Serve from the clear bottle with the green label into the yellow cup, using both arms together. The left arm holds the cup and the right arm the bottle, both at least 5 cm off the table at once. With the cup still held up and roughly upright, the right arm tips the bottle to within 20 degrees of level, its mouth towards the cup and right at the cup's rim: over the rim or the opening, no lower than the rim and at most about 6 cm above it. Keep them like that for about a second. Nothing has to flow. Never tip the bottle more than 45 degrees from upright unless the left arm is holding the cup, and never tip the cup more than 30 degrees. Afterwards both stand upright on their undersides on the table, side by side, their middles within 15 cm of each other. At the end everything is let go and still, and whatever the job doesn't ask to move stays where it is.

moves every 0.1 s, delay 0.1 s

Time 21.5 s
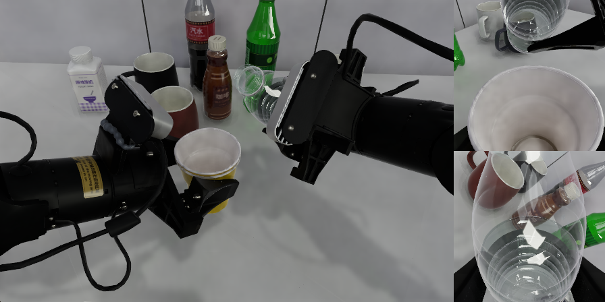C544 R518562327450540576539432562060 L498570309575539553558500419065

R506505501489511524500
R504507501490511523500
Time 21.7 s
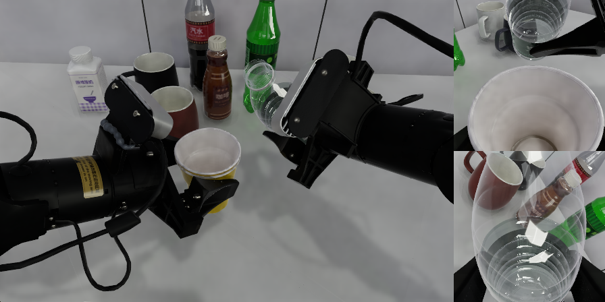C544 R520563327450540577551442563060 L498570309575539553558500419065

R502508501490510522500
R502511502489511522500 L500505500
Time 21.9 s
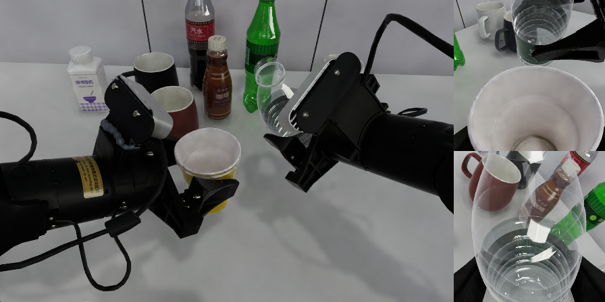C544 R521566326450539578563454563060 L498570309575539553558500419065

R502514502488511522500 L500510500
R501517503488511522500 L500519500
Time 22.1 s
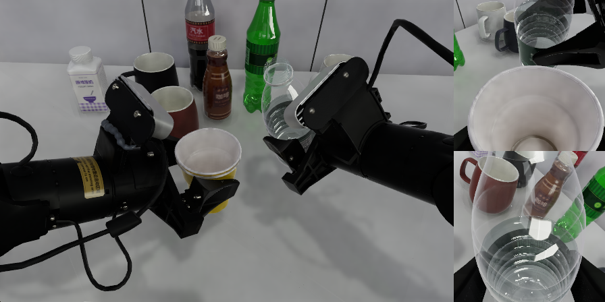C544 R521568326451539578571466562060 L499570310575539554558500419065

R501518503488511522500 L498527499
R501519504489511522500 L497533498
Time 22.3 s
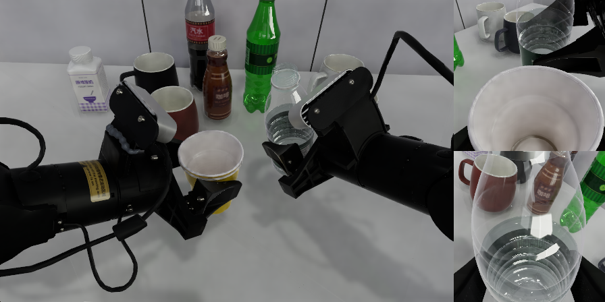C544 R521571326451540578576476560060 L499572310575538554558500419065

R501518504489510521500 L496534498
R500511504493507515500 L496524498
